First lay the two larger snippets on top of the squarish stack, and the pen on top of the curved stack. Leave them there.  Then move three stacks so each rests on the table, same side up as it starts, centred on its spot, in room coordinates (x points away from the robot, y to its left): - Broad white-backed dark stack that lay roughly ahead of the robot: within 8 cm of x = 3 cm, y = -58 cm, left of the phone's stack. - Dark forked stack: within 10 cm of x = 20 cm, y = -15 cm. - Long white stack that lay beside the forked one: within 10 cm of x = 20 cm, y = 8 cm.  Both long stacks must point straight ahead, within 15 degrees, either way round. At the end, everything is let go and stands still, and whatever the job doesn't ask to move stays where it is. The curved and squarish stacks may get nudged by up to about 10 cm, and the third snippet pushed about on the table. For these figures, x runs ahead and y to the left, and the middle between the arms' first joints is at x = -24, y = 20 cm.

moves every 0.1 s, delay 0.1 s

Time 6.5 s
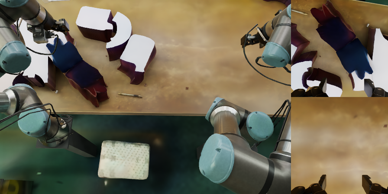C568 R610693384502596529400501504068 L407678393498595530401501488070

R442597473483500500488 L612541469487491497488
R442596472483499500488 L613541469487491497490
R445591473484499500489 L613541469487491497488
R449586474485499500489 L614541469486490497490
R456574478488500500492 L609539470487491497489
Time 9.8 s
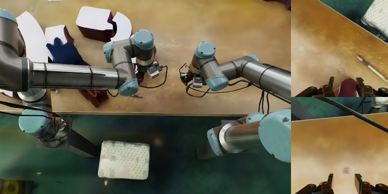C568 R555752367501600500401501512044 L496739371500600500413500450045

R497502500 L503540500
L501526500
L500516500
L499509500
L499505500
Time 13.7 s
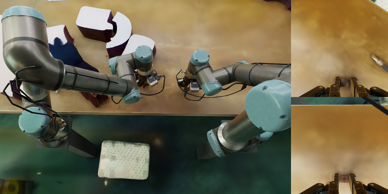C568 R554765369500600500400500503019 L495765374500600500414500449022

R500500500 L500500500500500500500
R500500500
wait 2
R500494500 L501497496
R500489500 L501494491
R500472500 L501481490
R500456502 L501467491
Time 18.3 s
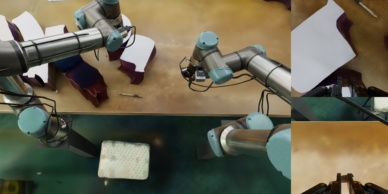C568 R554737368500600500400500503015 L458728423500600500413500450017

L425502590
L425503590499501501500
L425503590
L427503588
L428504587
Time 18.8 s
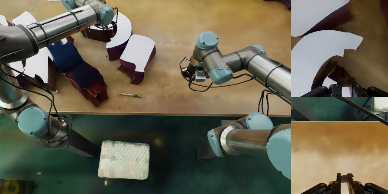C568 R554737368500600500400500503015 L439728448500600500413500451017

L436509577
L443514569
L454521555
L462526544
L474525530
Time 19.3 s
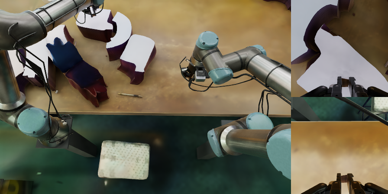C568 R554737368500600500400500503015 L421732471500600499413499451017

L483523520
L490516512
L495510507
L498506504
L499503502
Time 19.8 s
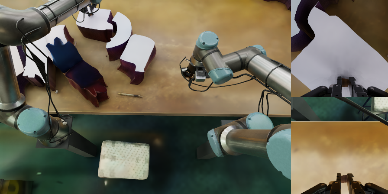C568 R554737368500600500400500503015 L416737478500600499413499451017

hold
hold
hold
hold
R495498503501499500500 L500500500500500500517
R491496507501498500500 L500500500500500500517
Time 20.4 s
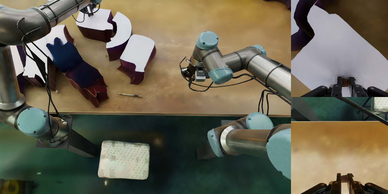C568 R554737368500600500400500503015 L416738478499600499413499451017

R477490517503495501500 L500500500500500500517
R465486526505492502500 L500500500500500500517
R448481538507489503500 L500493500500500500507
R436479547509486504500 L500486500
R426479554510485504500 L498468496
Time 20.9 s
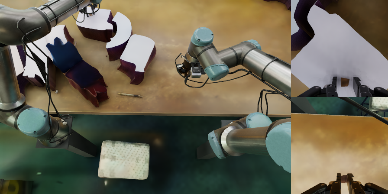C568 R546733375499600504400499497015 L416738478499600499413499451034

R420480558511484504500 L495451492
R417484560511485504500 L487443479500501499505
R415488562510485504500 L479440467499501499505
R413493562510486504500 L468448448497502498512
R413496563509486504500 L458457432496502498512
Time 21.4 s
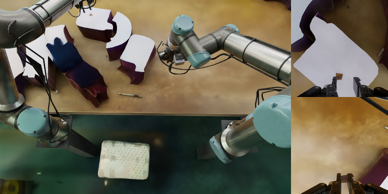C568 R523728393494599514402496481015 L413725474500600499413499451036

R412499563509486504500 L450466419495503497515
R412500563509487504500 L446471411495503497513
R412501563509487504500 L443475407495503497515
R412502563509487503500 L442477405495503497513
R412502563509486503500 L441478404495503497515
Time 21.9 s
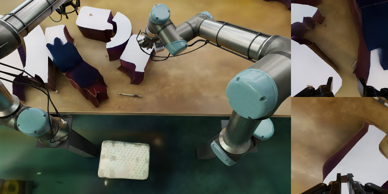C568 R498727413487597522406495467015 L398714452502600494411499454051

R412503563510486503500 L441478403495503497512
R412503563510486503500 L441478403495503497515
R413503563510486504500 L442478403494503497513
R413503563509487504500 L442479403494503497515
R413502563509487504500 L442479403494503497513
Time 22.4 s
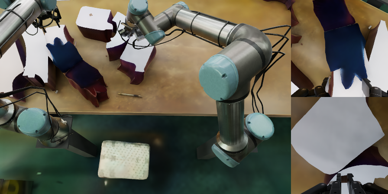C568 R472727433480593530412496453015 L379707424505599489410499457067

R412502563509487504500 L444480407495503497514
R413503562509487503500 L446480410495503497512
R415504560509487503500 L453483421496503498511
R418505558508487503500 L459485430496502498509
R428511551507489503500 L469489446497502498507
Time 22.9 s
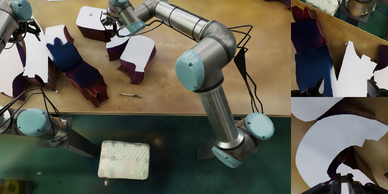C568 R447727453473589536419498442015 L361701398507598483409499460082

R437516544505491502500 L477492460498501499505
R450523535503494501500 L485495474
R459527528502497501500 L491497484
R472526519 L495498491
R482523512 L498499495
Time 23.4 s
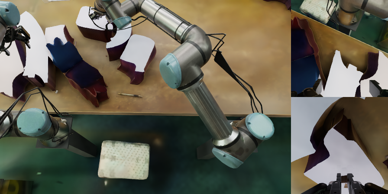C568 R429732467468587538424500435015 L354699387507598481408499461087

R490517506 L499499497
R495511503
R497507501
R499504500
R499503500
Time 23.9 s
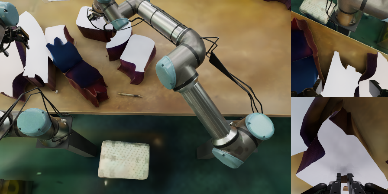C568 R426736470467586538424500435015 L353698386507598481408499461087

R499502499
R500502500
hold
hold
hold
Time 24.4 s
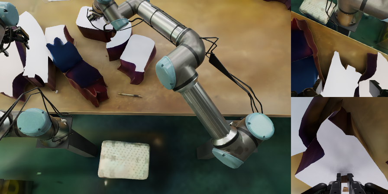C568 R426737470467587538424500435015 L353698386507598481408499461087

hold
R500500500500500500513
R500500500500500500513
R500500500500500500513
R500500500500500500513
R502495496
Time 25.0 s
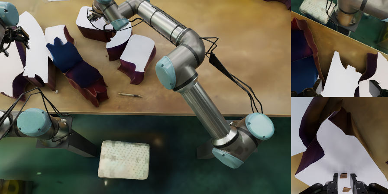C568 R426737470467587538424500435027 L353698386507598481408499461087

R504490492
R509480480
R514468469500499500500
R522469453499495497500
R528473440497491494500
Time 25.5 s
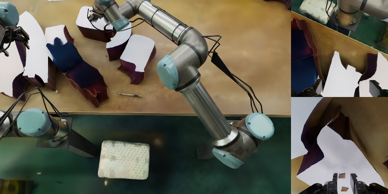C568 R427734466468587538424500435028 L353698386507598481408499461087

R535481427496487491500
R539487417495485490500
R543492411494483489500
R545495408494483488500
R546497406494482488500
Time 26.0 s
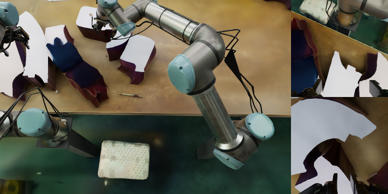C568 R437729444471591530433503426028 L353698386507598481408499461087

R546498405494482488500
R546498405494482488500
R546498405494482488500
R546498405493482488500
R546498405493482488500
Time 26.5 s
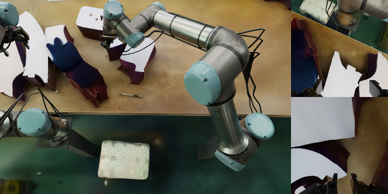C568 R449729415479596518449505414028 L353698386507598481408499461087

R547498406493482488500
R547498406494482488500
R547498406494482488500
R547498407494482487500
R543501413494483488500
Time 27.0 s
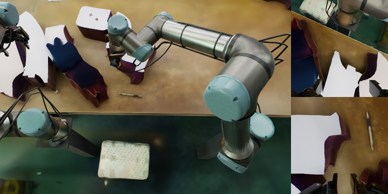C568 R462728387488599508466504406028 L353698386507598481408499461087

R540503419494484489500
R533512434495487491500
R527521447496489493500
R518538464498493495500
R512552477499496497500
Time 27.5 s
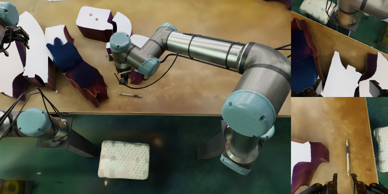C568 R472731364498600501481501402028 L353698386507598481408499461087

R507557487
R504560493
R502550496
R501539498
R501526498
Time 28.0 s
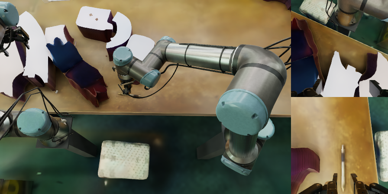C568 R474747360500600500484500401028 L353698386507598481408499461087

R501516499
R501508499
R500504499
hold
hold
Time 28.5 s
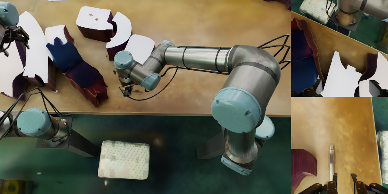C568 R475752359500600500484500401028 L353698386507598481408499461087

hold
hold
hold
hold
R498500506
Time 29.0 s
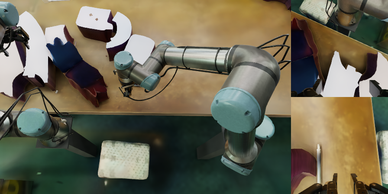C568 R474752359500600500484500401028 L353698386507598481408499461087

R495500511
R489501525
R482502539
R480507545
R478512548
R483522539
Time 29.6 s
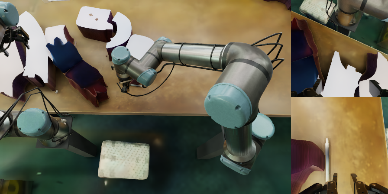C568 R471753367500600500484500401028 L353698386507598481408499461087

R488530529
R493532519
R496530512
R498523507
R499517505
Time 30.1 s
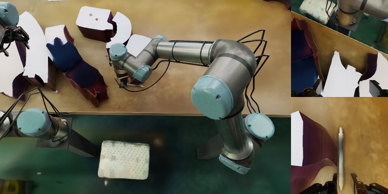C568 R468761375500600500484500401028 L353698386507598481408499461087

R500511503
R500507502
R500504501
R500502501
hold
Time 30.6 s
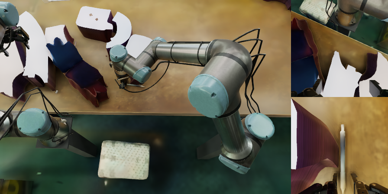C568 R467764375500600500484500401028 L353698386507598481408499461087

hold
hold
R501501501500499500472
R501501501500499500472
R501501501500499500472
hold
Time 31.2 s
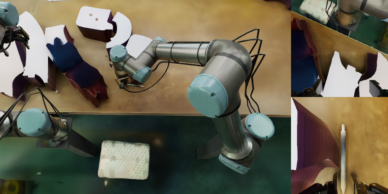C568 R468765376500600500485500401021 L353698386507598481408499461087

R500493500500500500486
R500486500500500500492
R500465500500500500492
R499446500500500500492
R499425500
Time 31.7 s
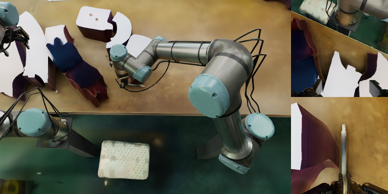C568 R468761376501600500485500401008 L353698386507598481408499461087

R499412500
R499412502
R499416505
R499432512500505501492
R498446519500509501492
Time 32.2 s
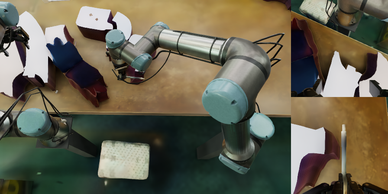C568 R468739376501600500485500401008 L353698386507598481408499461087

R497462535500518501492
R496475549501525501492
R495484564501532500492
R495493574500537500492
R495496581500540500492
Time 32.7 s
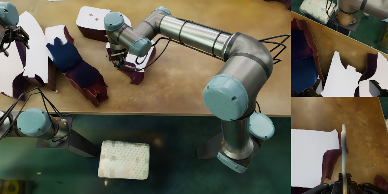C568 R467728388500600500466500406008 L353698386507598481408499461087

R495498585500541500492
R495498586500541500492
R495499587500542500492
R495499587500542500492
R495499587500542500492
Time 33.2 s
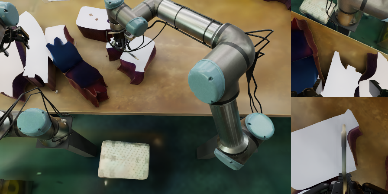C568 R467728413500600500430500428008 L353698386507598481408499461087

R495499587500542500492
R495499587500542500492
R495499585500541500492
R495500583500540500492
R496502574500535500492
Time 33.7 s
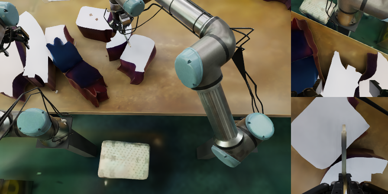C568 R466728439501600500407501465008 L353698386507598481408499461087

R496504565500531500492
R497510549500524500492
R498515536500518500492
R499522522500512500492
R499527512500507500492
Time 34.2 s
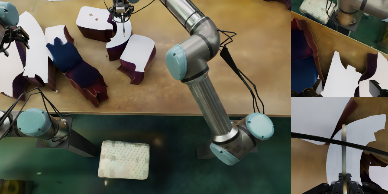C568 R466730458501600500400501494008 L353698386507598481408499461087

R499525506500504500492
R499522503
R500516501
R500510500
R500505500
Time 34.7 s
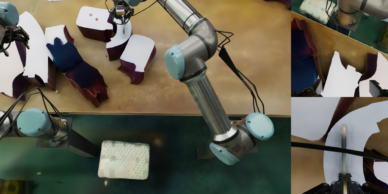C568 R466737460501600500400501498008 L353698386507598481408499461087

R500502499
hold
hold
hold
hold
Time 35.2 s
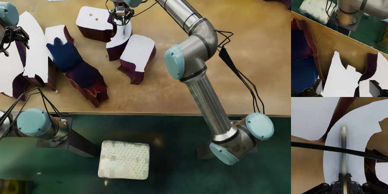C568 R466738460501600499400501499008 L353698386507598481408499461087

R499498500
R499498500
R499498500500500501520
R499498500500499501520
R499499500500499501520
R500500500500499500520
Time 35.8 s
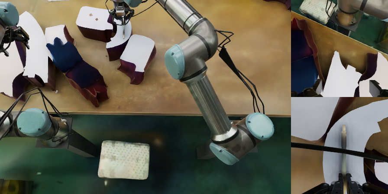C568 R466737460500600500400500499014 L353698386507598481408499461087

R501495500500500500510
R501488500
R503476495
R504464490
R508465475502503499508
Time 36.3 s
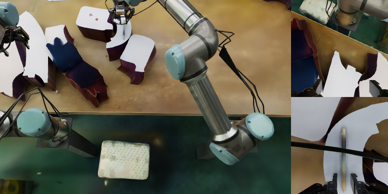C568 R466735459500600500400500498028 L353698386507598481408499461087

R512470462503505499508
R518482440505507499518
R523491424506509499518
R527498411506511499521
R530503402507512499520
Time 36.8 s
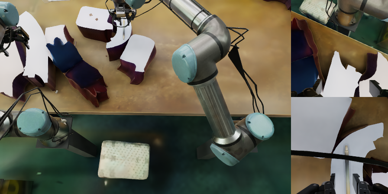C568 R469727447501600503400501504041 L353698386507598481408499461087

R532505398507512499522
R533506396507512499521
R534507395507512499522
R534507395507512499521
R532509399507512499520
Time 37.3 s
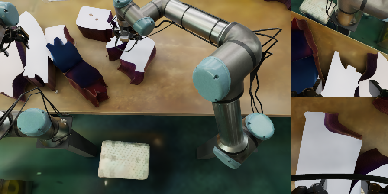C568 R477727416503599510401501516067 L353698386507598481408499461087

R531512404507511500519
R526519419505509500511
R522525433504507500510
R516525452502504500500
R511524468
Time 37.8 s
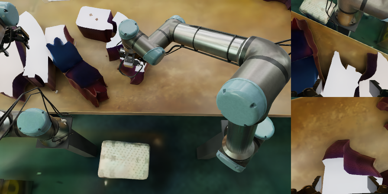C568 R485732388504599516404500527087 L353698386507598481408499461087

R507517481
R504511489
R502507494
R501504497
R500502499
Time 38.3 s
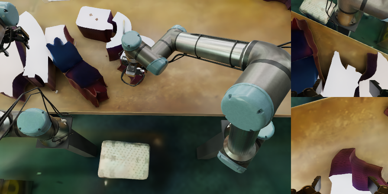C568 R486736383505599516404500527088 L353698386507598481408499461087

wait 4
R498504501
R497508501
R497519502
R497527503
R498530504
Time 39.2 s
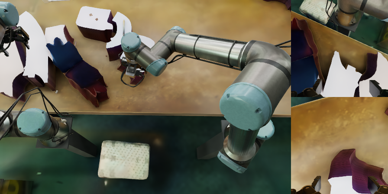C568 R486739383505599516404500528088 L353698386507598481408499461087

R500532504
R501526503
R502521503
R502514502
R501509501
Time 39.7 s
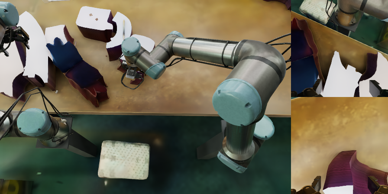C568 R485747384505599516404500527088 L353698386507598481408499461087

R501505501500500500460
R501503501500500500460
R501502501500500500460
R501502500
R501501500500500500460
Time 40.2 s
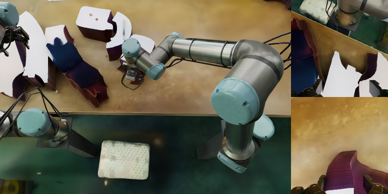C568 R485748384505599516404500527066 L353698386507598481408499461087

R501501500500500500460
R501501500500500500460
R501500500500500500460
R501500500500500499460
R501500500500500499460
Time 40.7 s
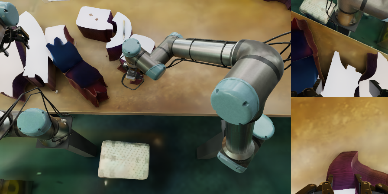C568 R485748384504599517404500527043 L353698386507598481408499461087

R504499500500500499460
R507498500500500500460
R517497500500500500460
R527496500500500500460
R541497499
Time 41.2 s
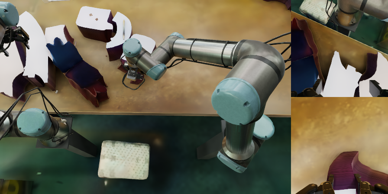C568 R487748384505599517404500527041 L353698386507598481408499461087

R552497499
R566497500
R576497502
R583497503500499500490
R588498504
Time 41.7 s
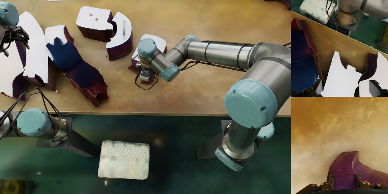C568 R504748384505599516404501527041 L353698386507598481408499461087

R590498505
R591498506501498500490
R592498507
R592498507
R592498507501498501490
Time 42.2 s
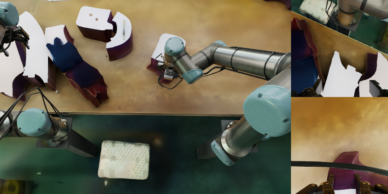C568 R531748384505599516403501526041 L353698386507598481408499461087

R592498508
R592498507500497501490
R592498507
R592498507501497500490
R592498506
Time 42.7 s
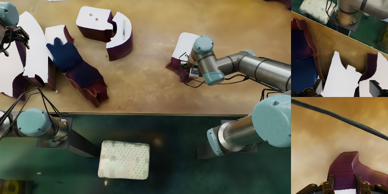C568 R560748386504599516403500523041 L353698386507598481408499461087

R592498505501497500490
R592498504
R592498502501497500490
R592499500
R592499498500497500490
